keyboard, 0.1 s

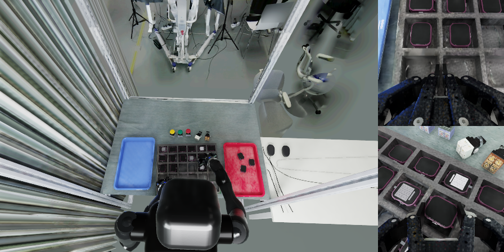R 108 1229 423, -33 77 55, 86 0 52, 53. L -133 1242 271, -1 82 57, 100 0 2, 8. Camera 1283, 1 88 48, 100 -1 0

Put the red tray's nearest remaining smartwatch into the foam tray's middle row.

R> r1 z15 L> x8
